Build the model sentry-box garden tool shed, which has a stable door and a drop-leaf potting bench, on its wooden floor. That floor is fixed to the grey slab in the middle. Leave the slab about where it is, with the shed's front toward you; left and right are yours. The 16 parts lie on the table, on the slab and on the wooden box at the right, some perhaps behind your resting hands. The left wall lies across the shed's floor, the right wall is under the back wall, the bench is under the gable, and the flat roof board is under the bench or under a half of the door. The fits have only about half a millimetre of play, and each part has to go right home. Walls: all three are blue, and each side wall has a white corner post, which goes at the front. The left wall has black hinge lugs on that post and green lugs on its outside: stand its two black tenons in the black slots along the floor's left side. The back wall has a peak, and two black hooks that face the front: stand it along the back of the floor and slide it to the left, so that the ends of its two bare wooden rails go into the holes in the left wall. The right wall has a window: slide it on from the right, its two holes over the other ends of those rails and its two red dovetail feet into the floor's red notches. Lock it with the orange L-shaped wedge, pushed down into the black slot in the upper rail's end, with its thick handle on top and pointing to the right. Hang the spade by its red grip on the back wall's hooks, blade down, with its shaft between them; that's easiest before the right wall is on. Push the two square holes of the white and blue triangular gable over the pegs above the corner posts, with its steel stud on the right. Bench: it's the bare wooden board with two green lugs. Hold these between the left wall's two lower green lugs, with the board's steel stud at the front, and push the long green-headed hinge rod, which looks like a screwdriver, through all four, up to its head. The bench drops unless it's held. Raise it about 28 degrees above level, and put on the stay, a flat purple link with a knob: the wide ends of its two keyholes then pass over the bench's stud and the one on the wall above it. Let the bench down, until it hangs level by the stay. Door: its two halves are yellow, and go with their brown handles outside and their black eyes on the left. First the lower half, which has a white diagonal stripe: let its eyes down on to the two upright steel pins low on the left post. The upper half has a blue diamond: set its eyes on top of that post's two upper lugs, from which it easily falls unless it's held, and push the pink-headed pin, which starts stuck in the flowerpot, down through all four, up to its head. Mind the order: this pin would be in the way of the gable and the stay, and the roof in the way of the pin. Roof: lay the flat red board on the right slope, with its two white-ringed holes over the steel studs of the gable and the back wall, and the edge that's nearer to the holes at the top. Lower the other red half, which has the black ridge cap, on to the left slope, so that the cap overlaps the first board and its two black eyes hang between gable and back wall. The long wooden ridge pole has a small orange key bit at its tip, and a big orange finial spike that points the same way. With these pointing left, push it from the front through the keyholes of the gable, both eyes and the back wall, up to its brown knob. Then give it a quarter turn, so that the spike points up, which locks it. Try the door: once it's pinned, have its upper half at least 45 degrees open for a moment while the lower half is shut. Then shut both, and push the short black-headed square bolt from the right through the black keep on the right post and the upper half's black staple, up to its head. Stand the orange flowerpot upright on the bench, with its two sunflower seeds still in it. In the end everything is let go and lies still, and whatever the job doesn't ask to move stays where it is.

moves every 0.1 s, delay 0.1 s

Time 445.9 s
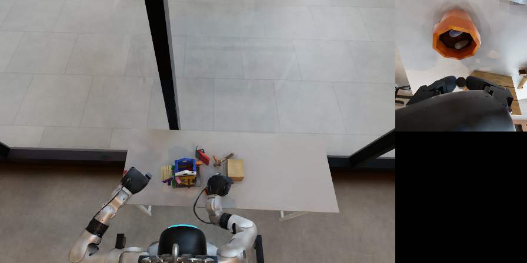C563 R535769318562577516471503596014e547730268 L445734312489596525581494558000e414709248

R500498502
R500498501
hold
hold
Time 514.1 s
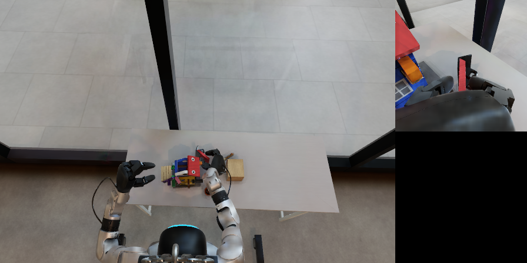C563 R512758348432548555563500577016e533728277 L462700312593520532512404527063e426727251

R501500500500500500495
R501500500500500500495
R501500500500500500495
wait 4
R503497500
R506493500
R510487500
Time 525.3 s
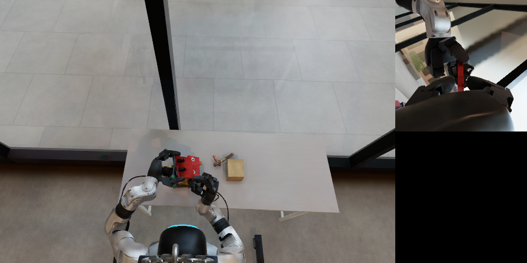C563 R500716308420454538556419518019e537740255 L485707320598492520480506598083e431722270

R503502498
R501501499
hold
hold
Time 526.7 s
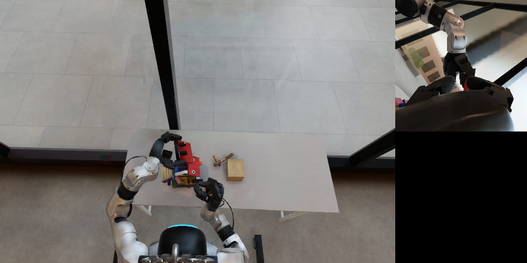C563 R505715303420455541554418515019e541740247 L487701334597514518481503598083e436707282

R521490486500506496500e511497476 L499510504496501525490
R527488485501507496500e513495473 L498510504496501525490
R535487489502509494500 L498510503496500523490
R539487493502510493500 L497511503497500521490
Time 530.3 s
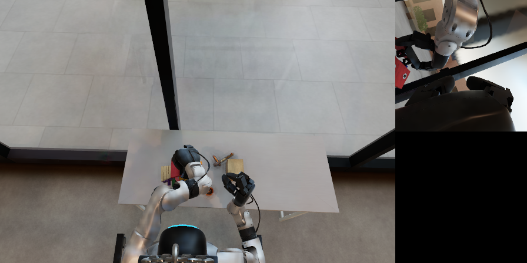C563 R529706310427471562538407501019e554735244 L489728328475597498500502600083e479682285

L494495506504498502490
L494496506503498502490
L494496505503498502490
L495496505503498502490
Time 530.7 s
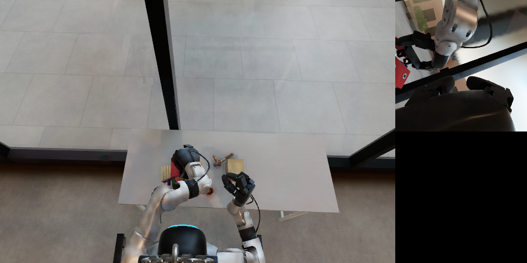C563 R529706310427471562538407501019e554735244 L489728329475597498499502600083e479682285

L497497504
L498497503
hold
hold
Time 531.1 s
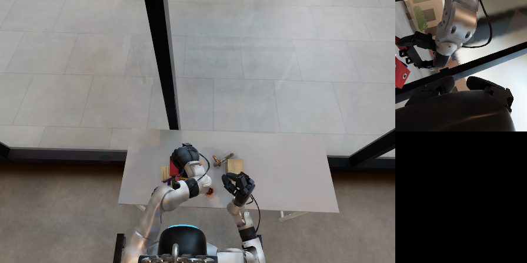C563 R529706310427471562538407501019e554735244 L488727330473596500498499600083e479683285

hold
Le491510506
Le483521510
L502497501e479528511
L505493502504503499490e481530508
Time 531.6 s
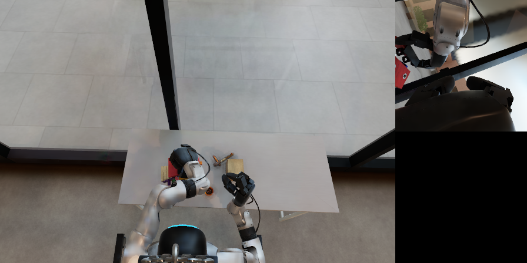C563 R529706310427471562538407501019e554735244 L487728330472596497496502600083e476687287

L504496501502502498490e481535506
L502502498500500497490e481542503
L500505496498498497490e484547498
L495505495498496498490e489550493
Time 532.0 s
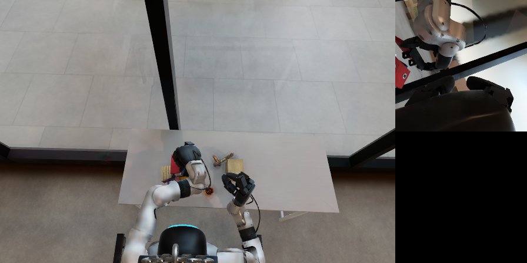C563 R529706310427471562538407501019e554735244 L490726331472596503502497600083e472696289

L492504495498494498490e493538492
L490502496499493498490
L491503495498493498490
L493510492496494498490
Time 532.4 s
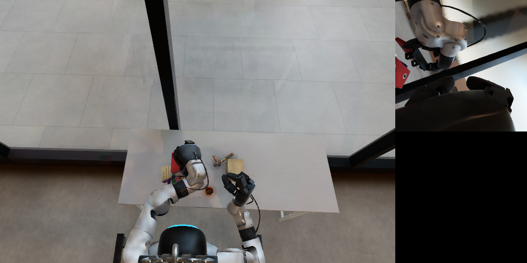C563 R529706310427471562538407501019e554735244 L490724332472596506502495600083e470706287

L493513491495494497490
L493513491495494497490
L496509492496496498490
L498504495498498499490
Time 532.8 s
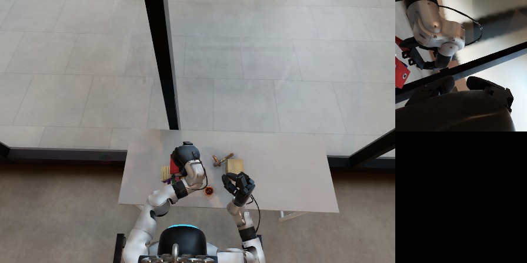C563 R529706310427471562538407501019e554735244 L488726331473596502499497600083e470707287

L498503497
L499502498
hold
hold
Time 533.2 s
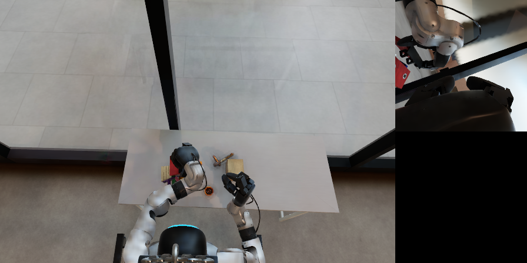C563 R529706310427471562538407501019e554735244 L488727330474596501498498600083e469708287

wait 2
L501499500
L502498501
L501499501
L500499501
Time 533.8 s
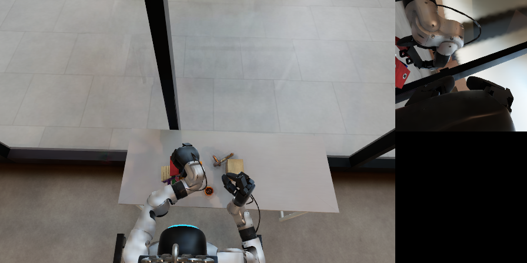C563 R529706310427471562538407501019e554735244 L488727330474597501498499600083e469708287

L500498501
hold
hold
hold
hold
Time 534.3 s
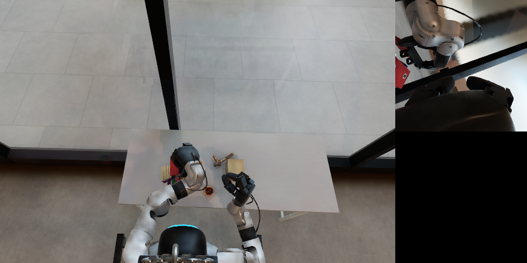C563 R529706310427471562538407501019e554735244 L488727330474596501498499600083e470708287

hold
L500499501
hold
hold
hold
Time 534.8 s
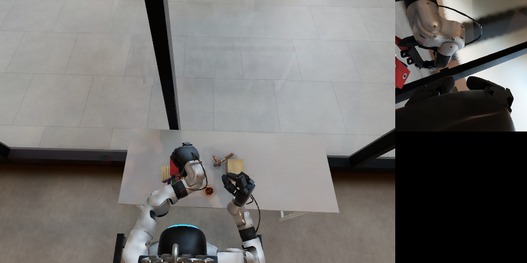C563 R529706310427471562538407501019e554735244 L488726330474596501497499600083e470708287

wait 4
L500501500
L500502500
L500503500
L500504500
L499506500
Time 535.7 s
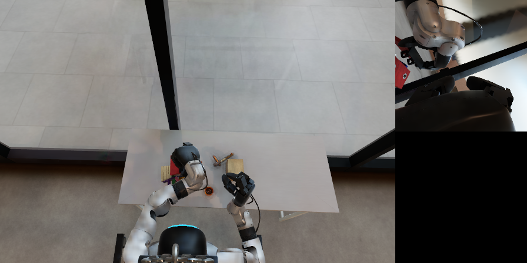C563 R529706310427471562538407501019e554735244 L488726331473596501498498600083e470708287

L499507499
L499507499
L500506499
L499506500e501499500
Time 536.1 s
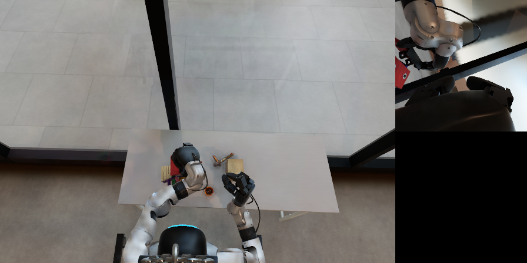C563 R529706310427471562538407501019e554735244 L489728331474596501498498600083e470708286

L499507500
L499508499
L500500500500500500490
L500500500
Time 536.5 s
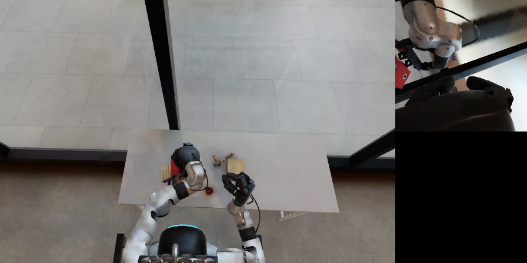C563 R529706310427471562538407501019e554735244 L489728331474597502498497600083e471708286

L499501499
hold
hold
hold
